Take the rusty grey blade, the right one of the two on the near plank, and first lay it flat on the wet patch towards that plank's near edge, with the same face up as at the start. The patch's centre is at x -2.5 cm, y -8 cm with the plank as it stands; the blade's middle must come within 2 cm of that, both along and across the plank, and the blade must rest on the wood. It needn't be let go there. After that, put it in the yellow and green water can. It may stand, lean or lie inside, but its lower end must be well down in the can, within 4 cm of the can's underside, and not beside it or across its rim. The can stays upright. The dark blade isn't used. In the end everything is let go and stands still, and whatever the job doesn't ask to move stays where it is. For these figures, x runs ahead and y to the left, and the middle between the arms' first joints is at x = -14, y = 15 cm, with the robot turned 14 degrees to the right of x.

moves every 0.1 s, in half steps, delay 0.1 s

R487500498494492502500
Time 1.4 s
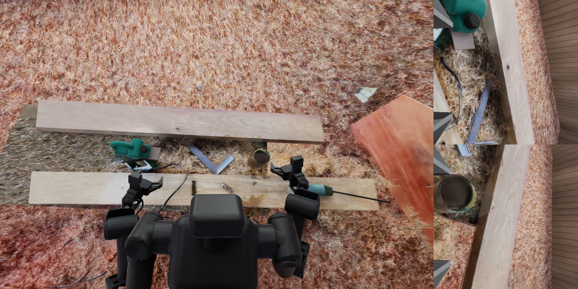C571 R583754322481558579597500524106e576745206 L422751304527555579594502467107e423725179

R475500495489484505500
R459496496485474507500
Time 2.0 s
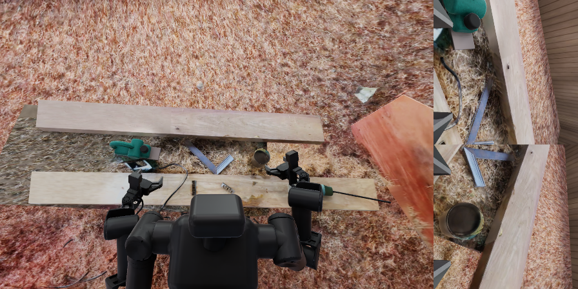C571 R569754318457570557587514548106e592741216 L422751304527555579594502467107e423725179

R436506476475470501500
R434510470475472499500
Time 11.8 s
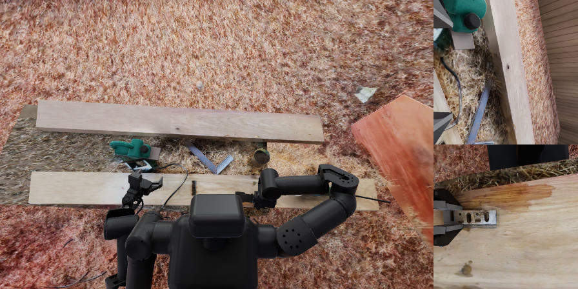C571 R554783272502600509514491599021e617690272 L422751304527555579594502467107e423725179

hold
hold
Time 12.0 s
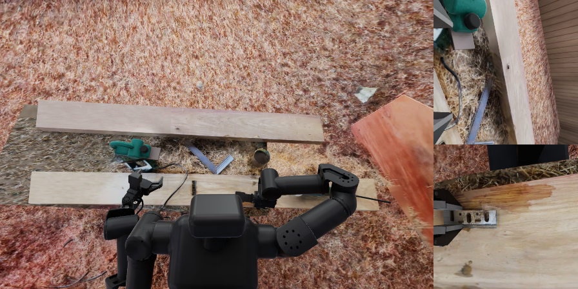C571 R554783273502600509514491599021e617689272 L422751304527555579594502467107e423725179

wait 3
R503490503
R502476508
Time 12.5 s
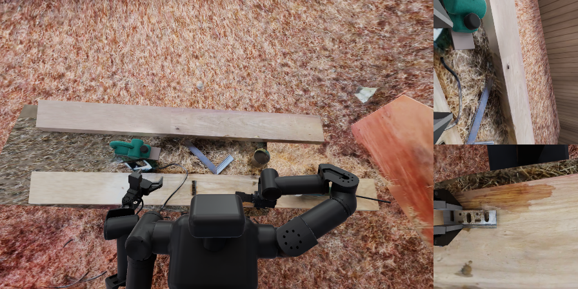C571 R555783272502600509514491599021e617689272 L422751304527555579594502467107e423725179

R506464519502490493490
R507458529505480488490
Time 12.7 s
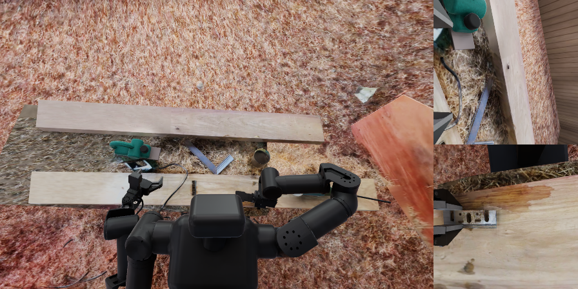C571 R555779273504600508512491599021e616687274 L422751304527555579594502467107e423725179

R507456544507470483490
R510456553509468481490e449440566
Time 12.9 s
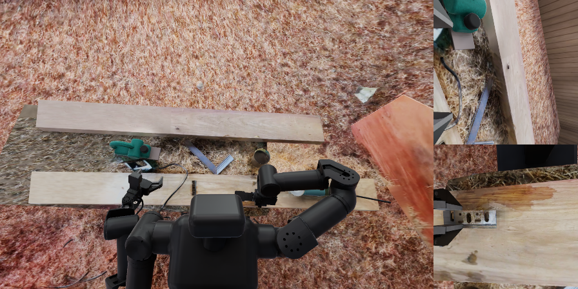C571 R556775276509599511501489599021e613683278 L422751304527555579594502467107e423725179

R511460564508466479490e449432559
R517462570508466479490
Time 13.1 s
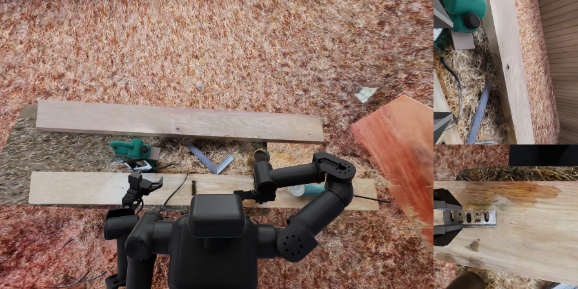C571 R557771282514598514488488598021e608678284 L422751304527555579594502467107e423725179

R510476545505480488490
R505480544505482488490e476456518
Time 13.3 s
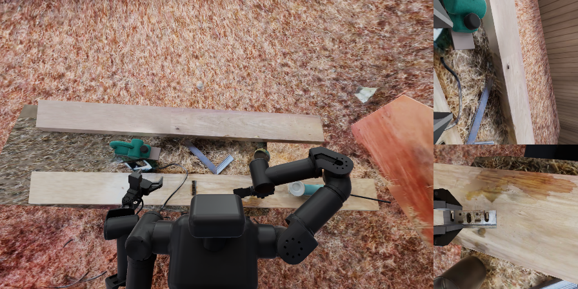C571 R558768288518597517479487597021e605674287 L422751304527555579594502467107e423725179

R514478559505474484490e465432521
R511478549507480488490
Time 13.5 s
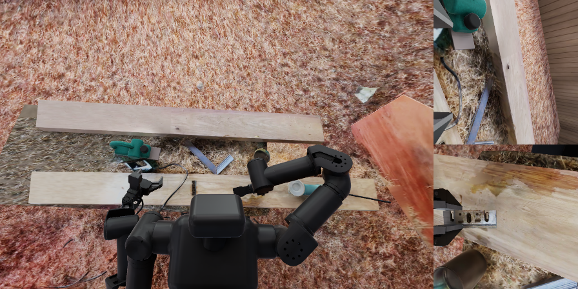C571 R559767294521595521470487594021e603669289 L422751304527555579594502467107e423725179

R516482545504482486490
R517484562504476484490e445404512
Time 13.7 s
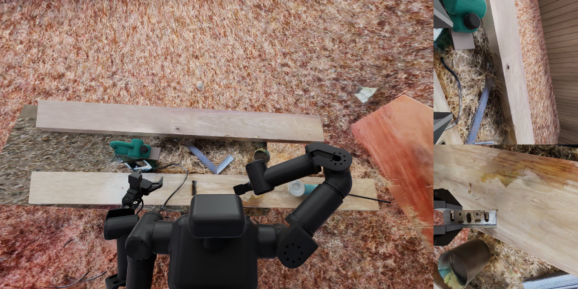C571 R560765298524594523464487592021e599662290 L422751304527555579594502467107e423725179

R520484550504478484490e444408509
R526484557505480484490
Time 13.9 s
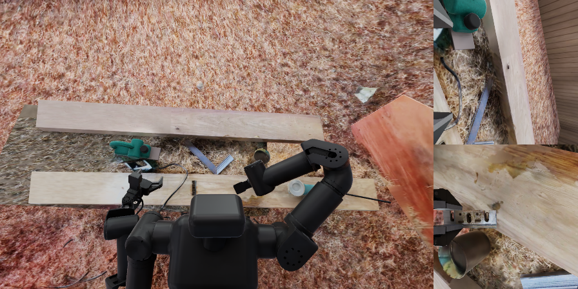C571 R561764303526593526455488588021e594654291 L422751304527555579594502467107e423725179

R520488567505476484490
R522488558505482484490
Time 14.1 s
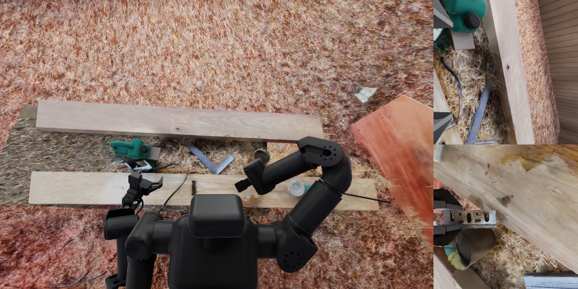C571 R562763310528591530446489584021e589647291 L422751304527555579594502467107e423725179

R522492558505482484490
R518494568505476484490
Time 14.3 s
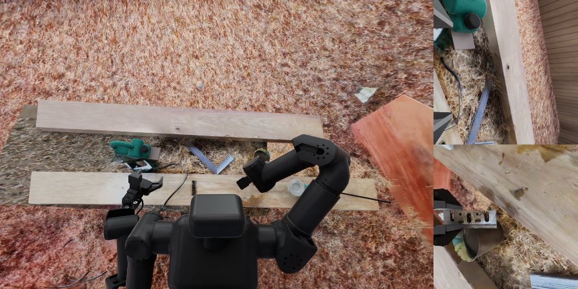C571 R564762315531589533440491580021e584643292 L422751304527555579594502467107e423725179

R519494555504480484490
R519496549504484486490
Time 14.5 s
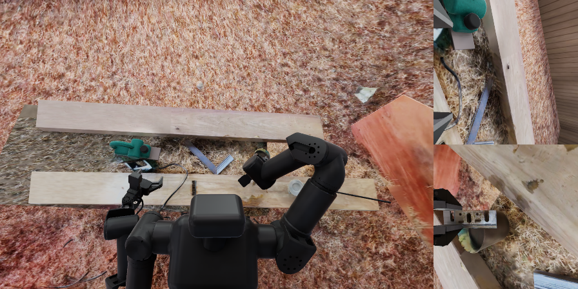C571 R565762321533587537433493574021e579640292 L422751304527555579594502467107e423725179

R515498548505484488490
R515498543505486488490
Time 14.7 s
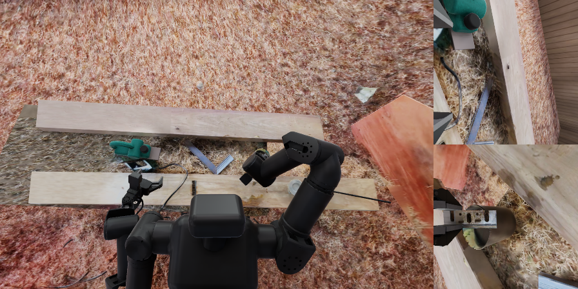C571 R566762326534585541429495570021e575639293 L422751304527555579594502467107e423725179

R510500534503488491490e495504504
R506500521500492494490e511508501
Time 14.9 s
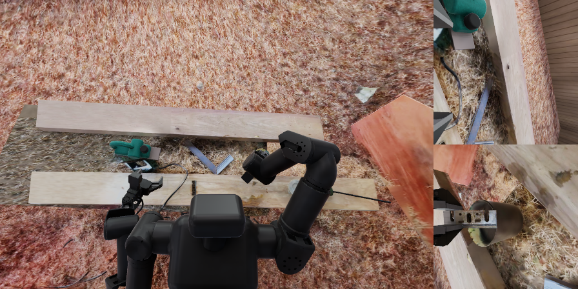C571 R567761330535583544425497566021e574639293 L422751304527555579594502467107e423725179

R508504514499496498490
R507504517501496498490
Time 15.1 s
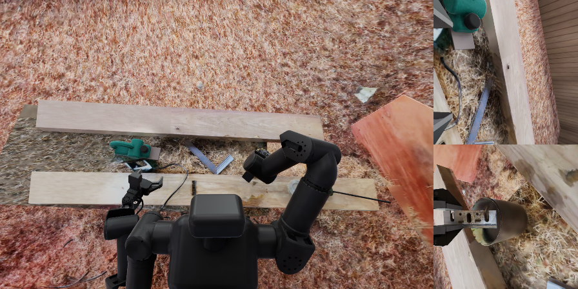C571 R568762331535583544423498564021e575639293 L422751304527555579594502467107e423725179

R507502517
R502502514501498498490e513508500
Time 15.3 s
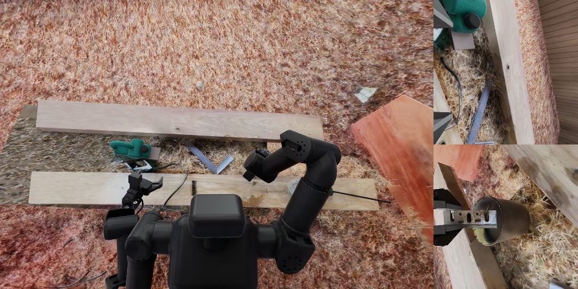C571 R568762332535582545423498564021e575640293 L422751304527555579594502467107e423725179

R502502512501496498490e517510501
R503502511
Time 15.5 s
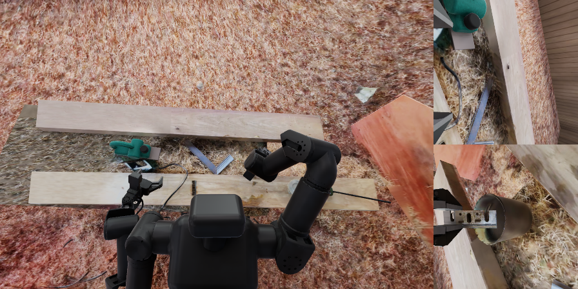C571 R568762334535582545422499562021e575640293 L422751304527555579594502467107e423725179

R505502511
R505502511499498498490
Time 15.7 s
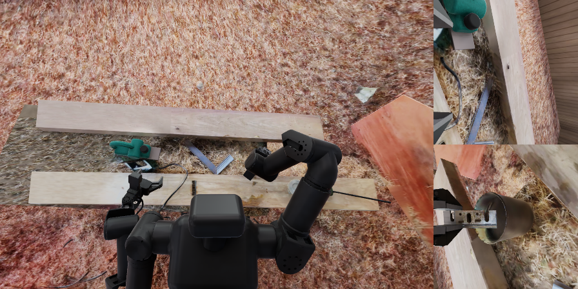C571 R569762335535582546422499562021e576641293 L422751304527555579594502467107e423725179

R502502508
R501500504e512506498
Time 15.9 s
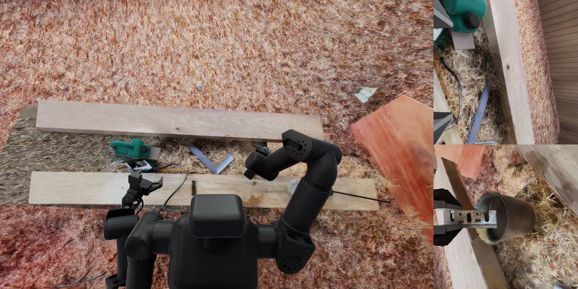C571 R569762335535582546421500561021e576641294 L422751304527555579594502467107e423725179

Re514506498
hold
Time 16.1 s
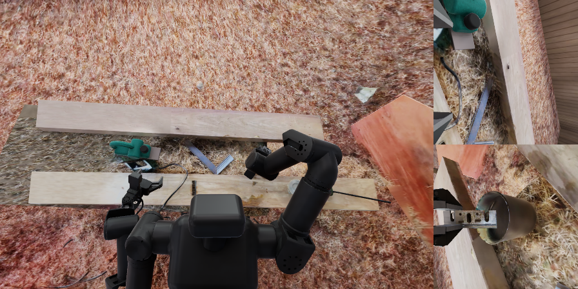C571 R569762336536582546421500561021e577641293 L422751304527555579594502467107e423725179

hold
hold
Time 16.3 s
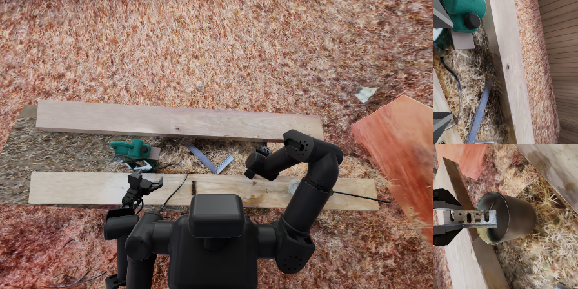C571 R569762336535582546421500561021e577642294 L422751304527555579594502467107e423725179

R499508498
R503518497
R503542497
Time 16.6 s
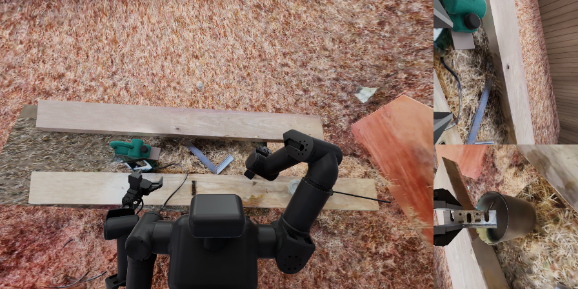C571 R569764335535582546421500561021e577643295 L422751304527555579594502467107e423725179

R502560499
R501568498e511574528
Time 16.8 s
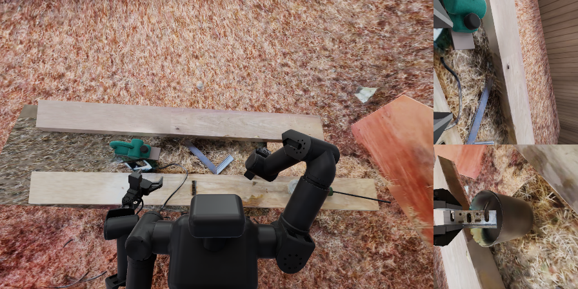C571 R570769335535581546421500562021e577648297 L422751304527555579594502467107e423725179

R498562499e515570521
R503554495
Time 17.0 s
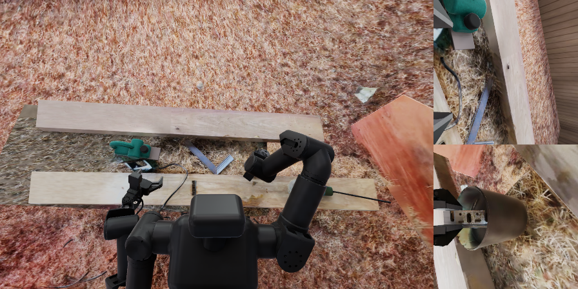C571 R569776335535581546421500561021e578655299 L422751304527555579594502467107e423725179

R499530498
R498524501
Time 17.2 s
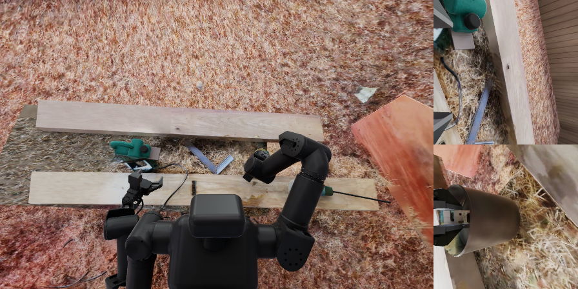C571 R570779335536582545421500562021e578659300 L422751304527555579594502467107e423725179

R497524505
R498526501
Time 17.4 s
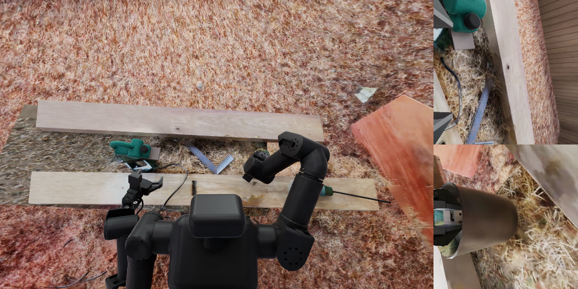C571 R570782335535582545421500562021e578661301 L422751304527555579594502467107e423725179

R499520502e509526501
R499516502e511522501
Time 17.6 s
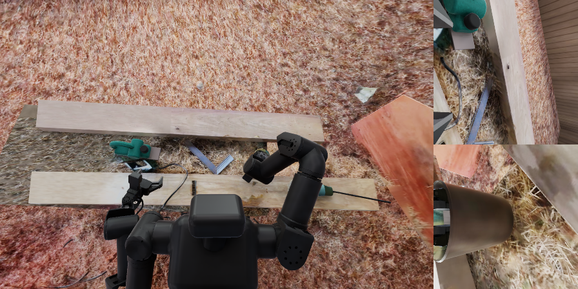C571 R569784335535582546421500561021e579663301 L422751304527555579594502467107e423725179

R502512499
R500510500
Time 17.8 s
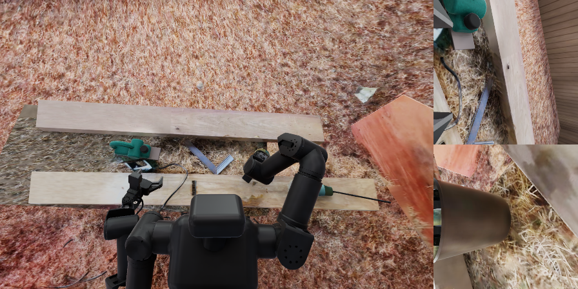C571 R569785335535582545421500561021e579665301 L422751304527555579594502467107e423725179

R501510502
R501510502
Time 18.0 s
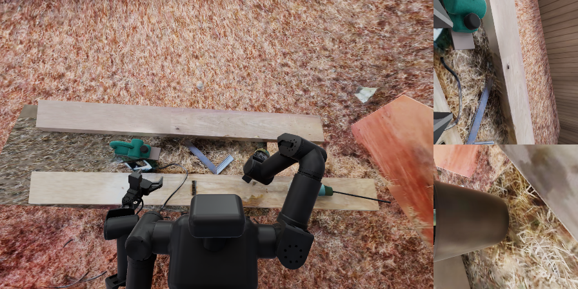C571 R570786335535582545421500561021e579666301 L422751304527555579594502467107e423725179

R499510504
R499506504
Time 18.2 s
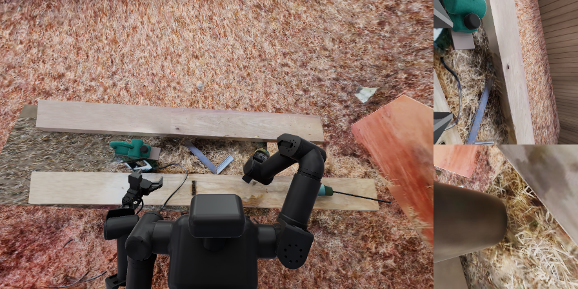C571 R570787335535582546421500562021e579667302 L422751304527555579594502467107e423725179

Re510510497
Re510508497
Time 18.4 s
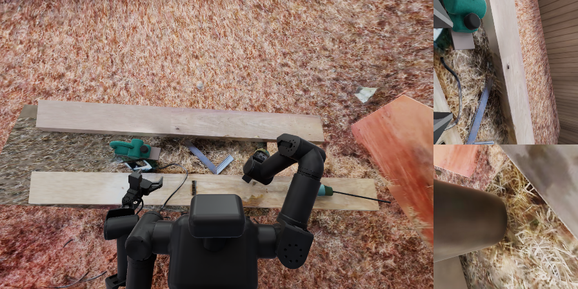C571 R569787335535582546421500561021e580667301 L422751304527555579594502467107e423725179

hold
hold
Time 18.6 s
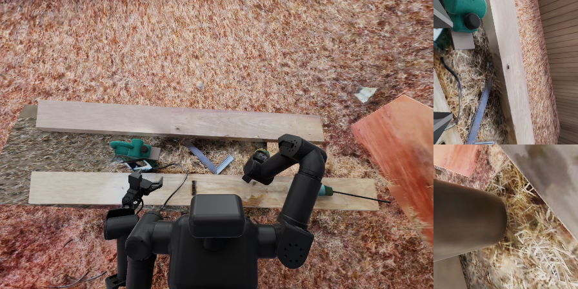C571 R569787335535582546421500561021e580668301 L422751304527555579594502467107e423725179

R500500500500500500514
R500500500500500500508
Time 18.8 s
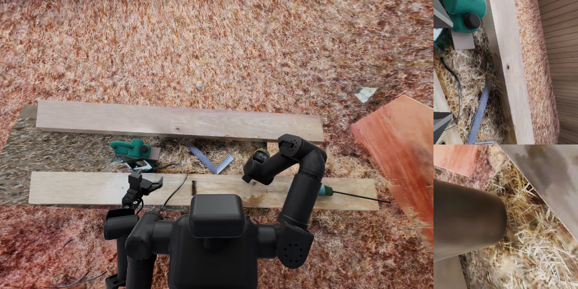C571 R569787335535582546421500561022e580668301 L422751304527555579594502467107e423725179

R500500500500500500506
hold
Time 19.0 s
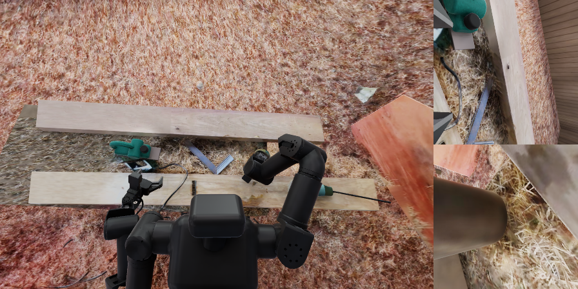C571 R569787335535582546421500561029e580668301 L422751304527555579594502467107e423725179

hold
hold
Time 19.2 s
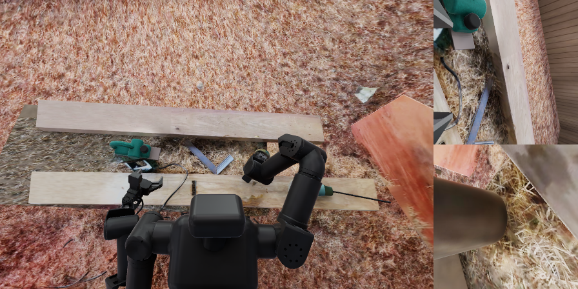C571 R569787335535582546421500561029e580668301 L422751304527555579594502467107e423725179

R499492498
R499484498
R501460502
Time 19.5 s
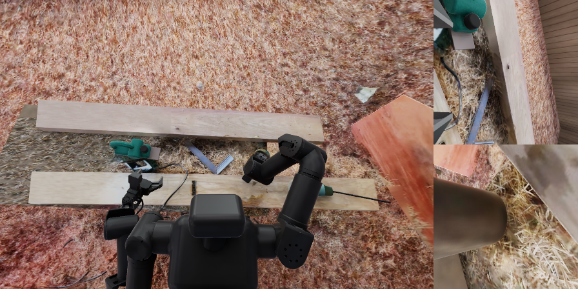C571 R569786335535582546421500561028e581666301 L422751304527555579594502467107e423725179

R502440501
R501416502502500501540
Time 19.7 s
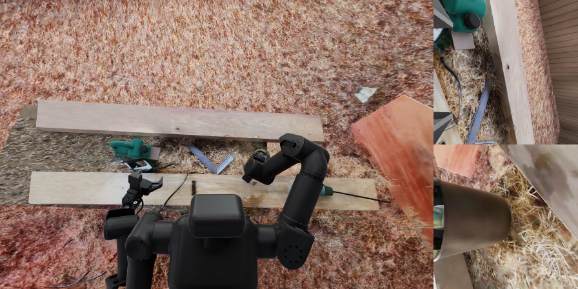C571 R569781335535582545421500561028e582661299 L422751304527555579594502467107e423725179

R498402501502500499540
R489396493502500499540
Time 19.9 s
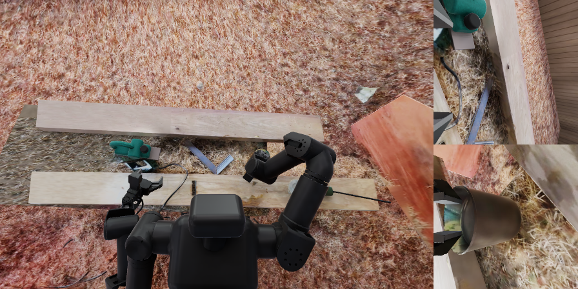C571 R569771334536582545421500561059e583653296 L422751304527555579594502467107e423725179

R480398483502500501540e518422455
R470426471502500501536e513450469
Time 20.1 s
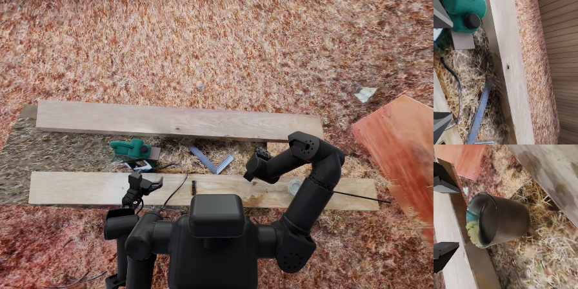C571 R568762332536582545422501562083e584646293 L422751304527555579594502467107e423725179

R463450467502498501523
R477478478501498502508
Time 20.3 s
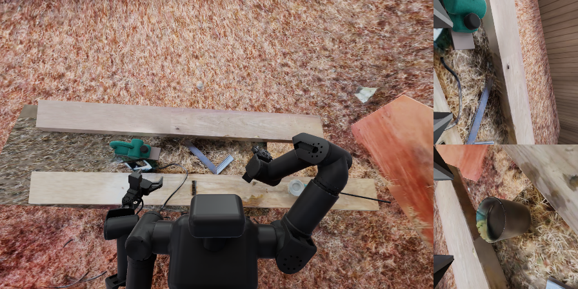C571 R565757328536581545422500562105e585642291 L422751304527555579594502467107e423725179

R491492497
hold
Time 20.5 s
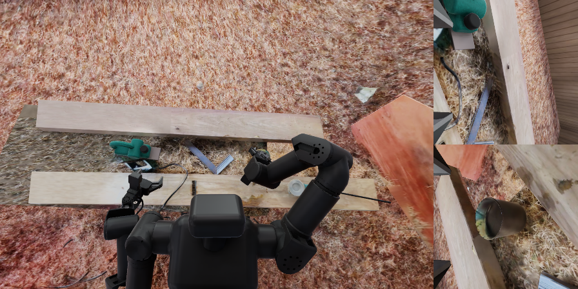C571 R564756327535582546421500561106e585642290 L422751304527555579594502467107e423725179

hold
hold
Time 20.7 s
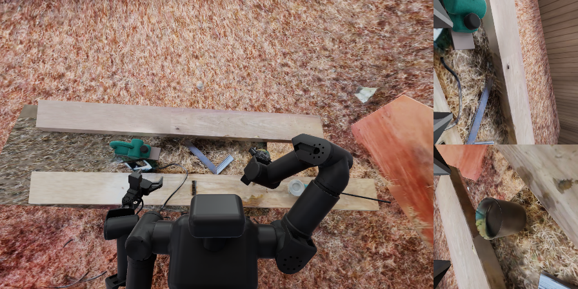C571 R564756327535582546421500561106e585642290 L422751304527555579594502467107e423725179

hold
hold
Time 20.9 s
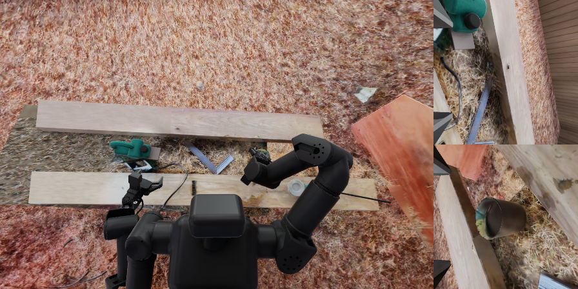C571 R564756327535582546421499561106e585642290 L422751304527555579594502467107e423725179

hold
hold
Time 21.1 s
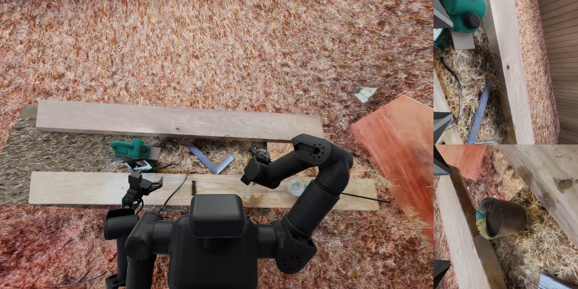C571 R564756328535582546421499561106e585642290 L422751304527555579594502467107e423725179

hold
hold
